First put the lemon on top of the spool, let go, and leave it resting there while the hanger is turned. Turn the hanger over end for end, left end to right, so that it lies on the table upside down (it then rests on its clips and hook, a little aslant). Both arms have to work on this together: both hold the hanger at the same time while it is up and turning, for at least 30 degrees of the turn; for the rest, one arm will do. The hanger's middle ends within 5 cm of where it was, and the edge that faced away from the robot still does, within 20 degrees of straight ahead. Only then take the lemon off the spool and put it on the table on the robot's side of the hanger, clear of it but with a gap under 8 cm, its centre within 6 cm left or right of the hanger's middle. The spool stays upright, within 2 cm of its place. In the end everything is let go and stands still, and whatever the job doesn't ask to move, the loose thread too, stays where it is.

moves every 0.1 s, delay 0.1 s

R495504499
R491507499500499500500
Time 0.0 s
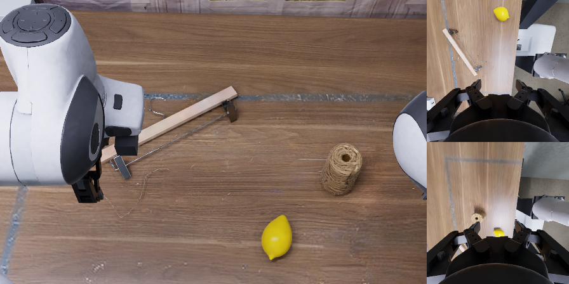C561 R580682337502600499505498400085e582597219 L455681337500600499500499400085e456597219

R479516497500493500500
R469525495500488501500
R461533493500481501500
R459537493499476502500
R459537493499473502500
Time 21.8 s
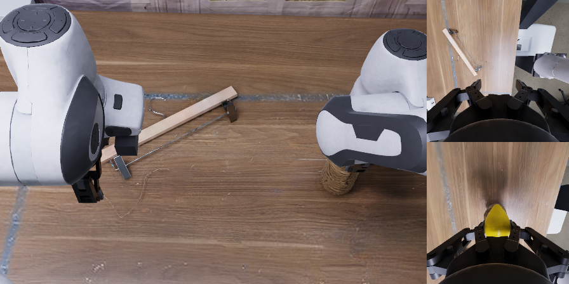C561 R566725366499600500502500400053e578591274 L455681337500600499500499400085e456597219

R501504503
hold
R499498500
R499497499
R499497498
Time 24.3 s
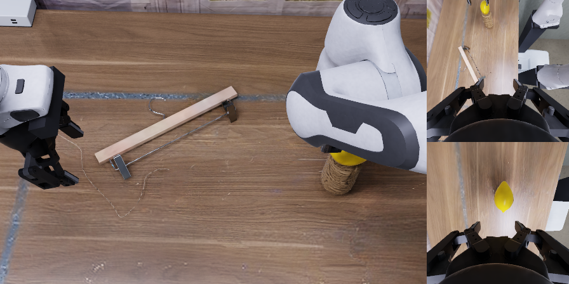C561 R550711373501600503505503400076e576591271 L445681343541591501502501400066e448593228

R464511523498493497500 L496499513499502486500
R462512524498493497481 L495500514499501486487
R462513525498492496481 L496500515499501485488
R458513526498491495482 L496500516499501483488
R464512522498493496500 L496500514499502487500
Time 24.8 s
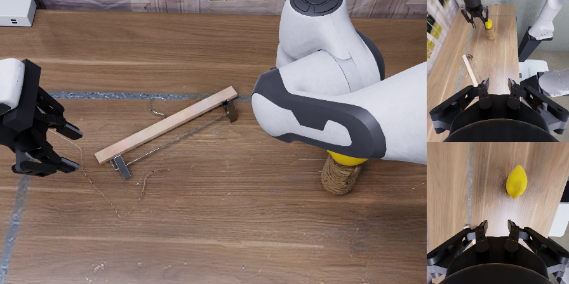C561 R537712379506600505515504401048e573593279 L444680346556583501501501400047e446592235

R461514523498492496500 L494501515499502487500
R460515524498492496500 L496500516499502486500
R457516526498491495500 L496500517500501484500
R464515523498493496500 L495501515500501487500
R462517523498493496500 L494502516500501487500
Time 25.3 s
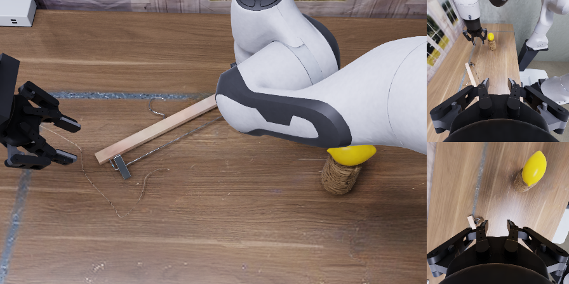C561 R522713386512599507527504404047e567597288 L443680349571570501501500400047e444590246

R461518524498492495500 L495501516500501486500
R457519526499491495500 L495500518500502484500
R463518523498493496500 L495501516500502487500
R462521523498493496500 L494503517500502487500
R461523524498492495500 L494503518500501486500
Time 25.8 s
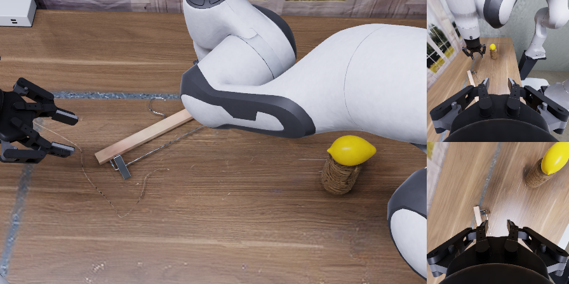C561 R510715391515598510537504407047e562603296 L443680352581559501501500400047e443590256

R458524526499491494500 L495502518500501484500
R464523522499493496500 L494503516500501488500
R463527522499494496500 L493504516500501488500
R464530523498494496500 L493503517501501487500
R462533525499494495500 L493501518501501484500
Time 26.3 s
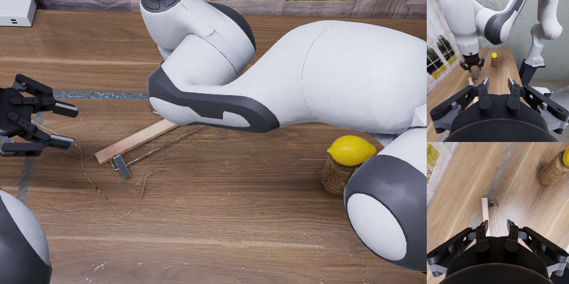C561 R497719397519597513546503411047e555611304 L443680356590544500501500400047e444592270

R469530522498495496500 L492503515501501487500
R473538520498497497500 L491505516500501487500
R478545519498498498500 L491504517501500486500
R481552519 L492502518501500484500
R486543516 L492503514501500488500
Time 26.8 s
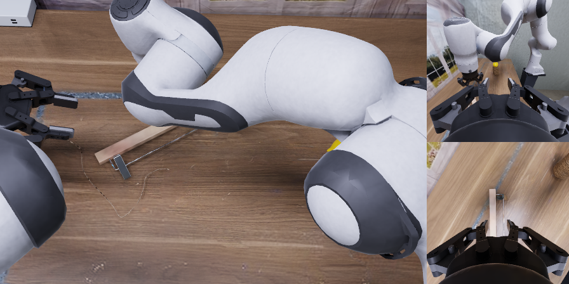C561 R486730402521597514551501414047e547622311 L442679361597526501501499400047e443596285

R490541513 L492504517501501485500
R494539511 L493503520502501480500
R497530510 L494502524502501476500
R498523509 L492506525502501474500
R499516509 L492508526502501475500
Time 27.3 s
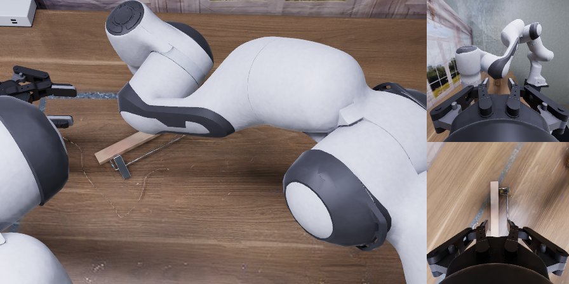C561 R484739403522597512551499414047e544629315 L442677366600502501501499400047e440604298

R499512509 L492508524502501478500
R499510507 L492506521502501482500
R499508505 L493504516502502488500
R499506502 L493501514502501492500
R499502500 L493499513502501494500
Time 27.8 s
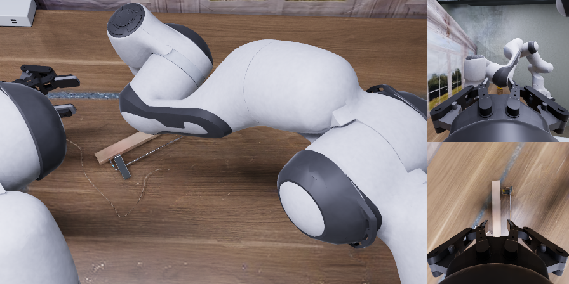C561 R484742406522597513550500414047e543632316 L442680371598482501501498400047e436614309

L494497514502500494500
R500498499 L494498514501501494500
R501498499 L494500513501501495500
R502498499 L494501511500501496500
R502498499 L494501508499501496500
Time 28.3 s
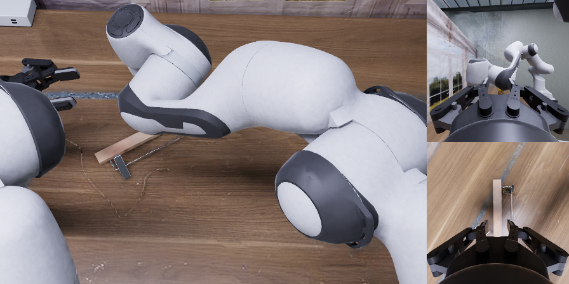C561 R483743406522597513551500414047e542633316 L441679375598478500501501400047e434617311

R502498498 L494501507499500497500
R502498498 L495500506499500497500
R502498498 L495500505
R502498498 L496500504
R502498498 L497501503
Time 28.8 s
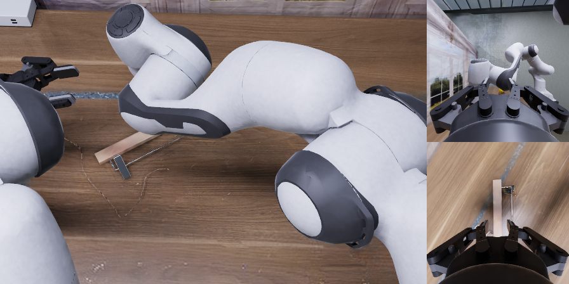C561 R483743406522597513551500414047e542633316 L441679376597476501501500400047e433618312

R501498498 L498501502
R501498498
R501498498
R501499498
R502499498
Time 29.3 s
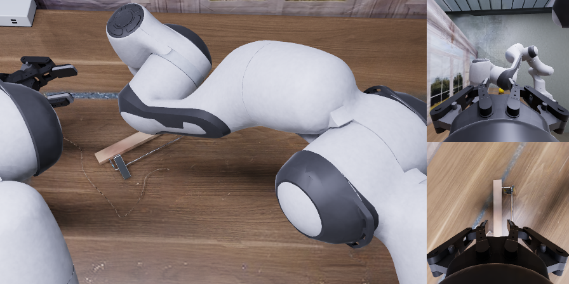C561 R483742406522597513551500414047e542633316 L440680377597475500500500400047e433620313

R502500498
R502500497
R502500498
R501500498
hold
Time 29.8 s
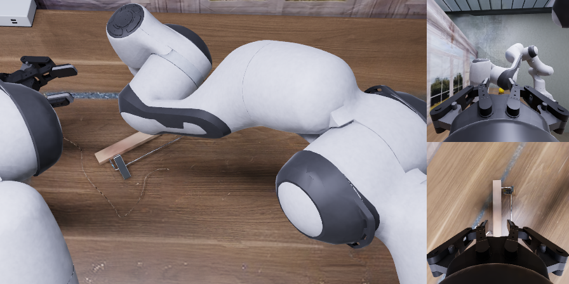C561 R483742406522597513551500414047e542633316 L440680377597475500500500400047e433620313

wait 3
R500507503
R501514506
R502521507
R501526508
R499528508
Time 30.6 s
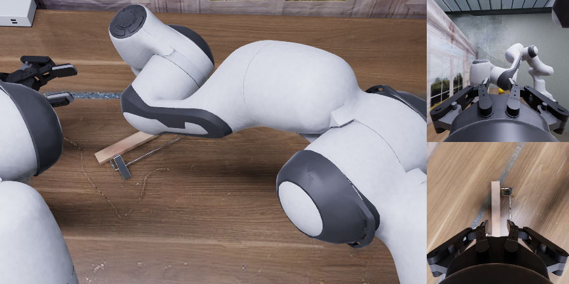C561 R486744406523596512550498414047e543633317 L440679377597475500500500400047e433619313

R497527509
R495524509
R494520510
R494518509
R495517509
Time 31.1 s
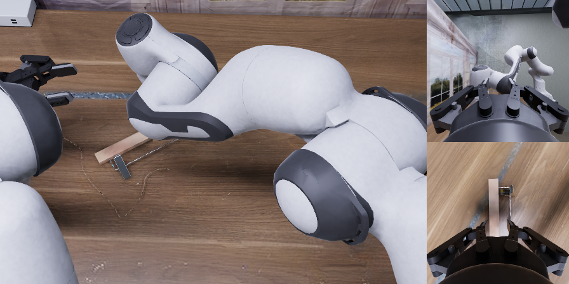C561 R487750406524597511550498414047e542635318 L440679377597475500500500400047e433619313

R495518509
R495516509
R495514508
R494512508
R493510508
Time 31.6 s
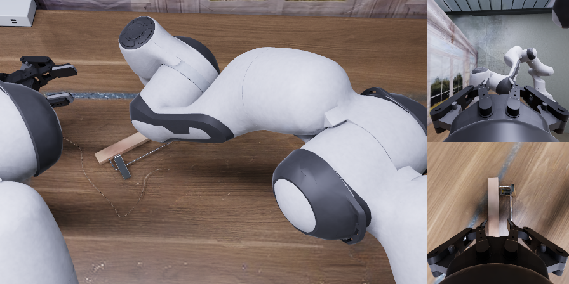C561 R488752406523597511550498414047e542636318 L440679376597475500500500400047e433619313

R493510508
R493510508
R494509507
R496506507
R497503506
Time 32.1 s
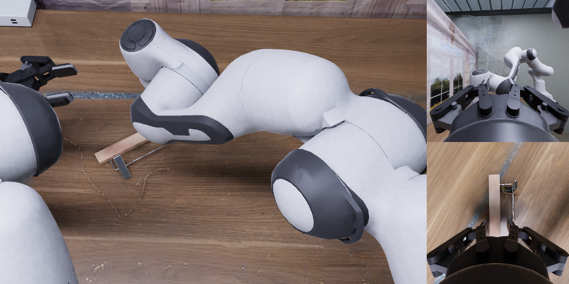C561 R487754406522597511551499414047e542638319 L440679376597475500500500400047e433619313

R498500505
R499498503
R500498501
R500498499
R501499498
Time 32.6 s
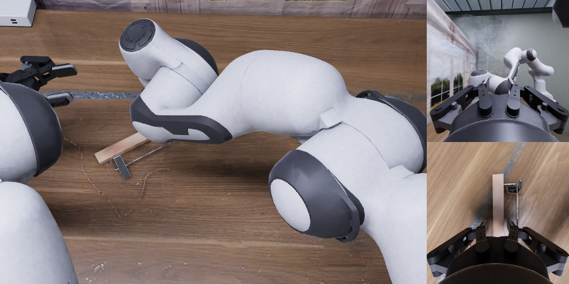C561 R486755408522597513551500414047e542640320 L440679376597475500500500400047e433619313

R501499497
R501499497
R501499497
R501499497
R501499497
R501499497
R501499498
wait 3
R501499499500501500460
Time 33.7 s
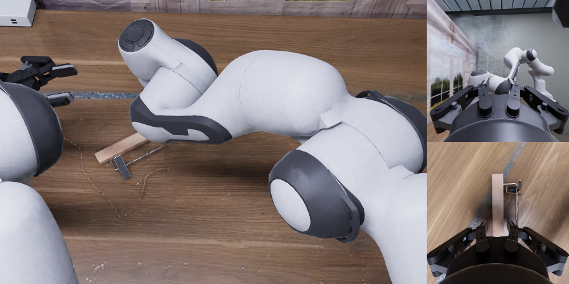C561 R486755408522597513551499414047e542640319 L440679377597475500500500400047e433619313

R501499499500501500460
R501499499500501500460
R501499499500501500470
R500499499500501500474
R500499499500501500474
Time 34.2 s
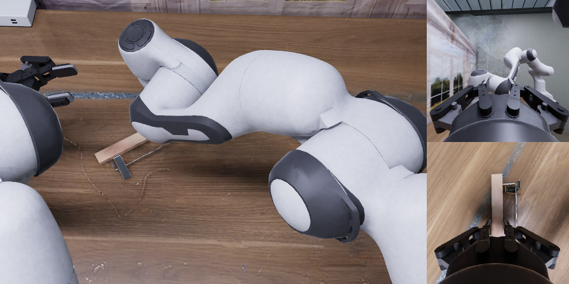C561 R486755408522597512551499414026e542639319 L440679377597475500500500400047e433619313

R500499499500501500474
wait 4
R501494499
R501489499
R503476495
R505464491
R510456483498502504490
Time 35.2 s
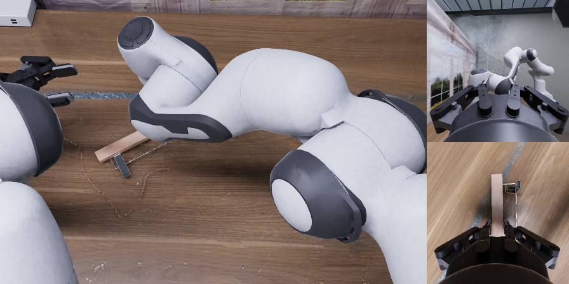C561 R487751408523596513550499414026e543636318 L440679377597475500500500400047e433619313

R515454476495504508490
R517459474494505510490
R521463472491507515490
R521467471490508519490
R519469470490508523490
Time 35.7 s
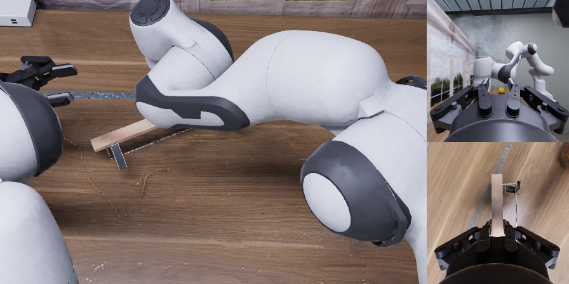C561 R490737401515599506543499410026e550623314 L440679377597475500500500400047e433619313

R519469471490509524490
R518467471492509524490
R516465472493509524490
R513463474494509525490
R512462476495509525490
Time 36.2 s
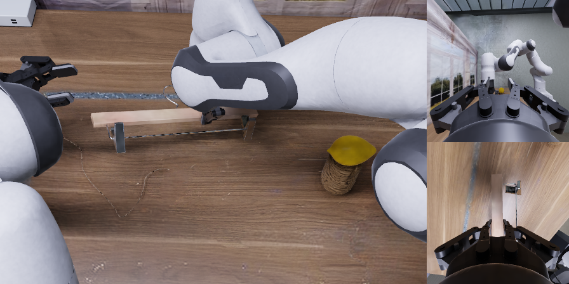C561 R496726390486599492530497405026e564610307 L440679377597475500500500400047e433619313

R511461479497510525490 L501500500
R510460482498510524490
R508459485499510524490 L515497501
R506458487500511523490 L528493501
R504460492502510521490 L541490502
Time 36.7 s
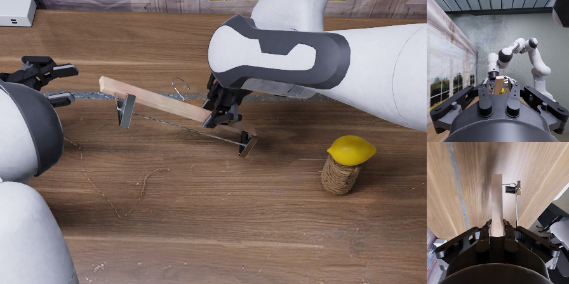C561 R497713380454588488517496401026e573600295 L441679377597475500500500400047e434618313

R503463494502509519490 L549486502
R502466496503508517490 L551483502
R502475499503505512490 L536486502
R502474501503503509490 L531486503500497498500
R500473502503502508490 L526488504500497498500
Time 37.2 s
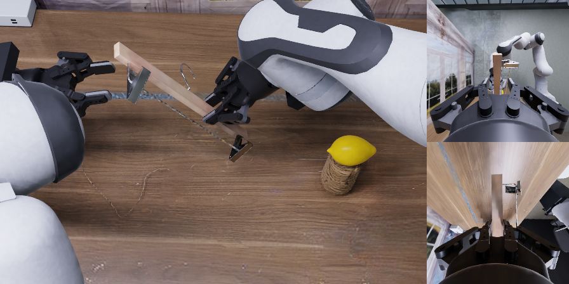C561 R498703376436577494505497400026e575595285 L457676376597477498498500400047e441612308

R499472503503502509490 L524489505500497498500
R499473503503502508490 L523490506499497498500
R500476503504502507490 L521490506499498498500
R500479504504501506490 L517491506499498498500
R500480504504501505490 L511492506499498498500
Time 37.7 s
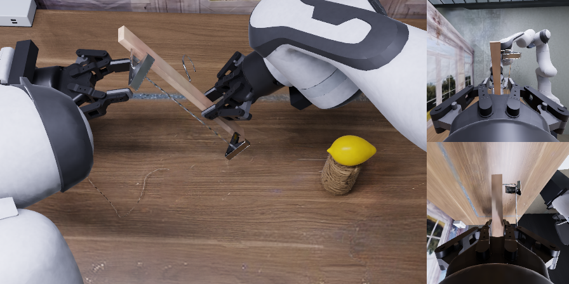C561 R497696375431572496502497400026e574593280 L467674375597477498498501400047e444608305

R501481505504500504490 L507493507499498498500
R501481505504500504490 L504494507498498498500
R501481506504500504490 L503494507498498498500
R500480506503500504490 L504495507498498498500
R500483506503500504490 L503494507498498498500
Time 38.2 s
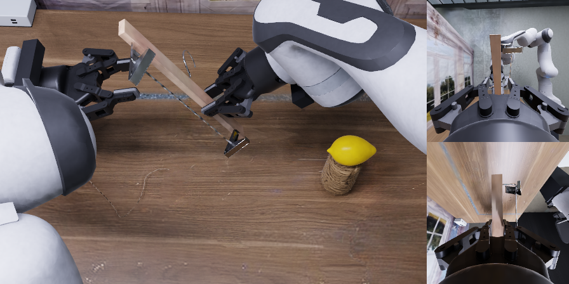C561 R497693375430571497501497400026e574592277 L468673375597477498498502400047e445607304

R500485506503500504490 L503494507498498498500
R500487507503500503490 L502494507498498498500
R500489507503500503490 L502495507498498498500
R500489507503500503490 L501495507498498498500
R500489507503500503490 L501496506
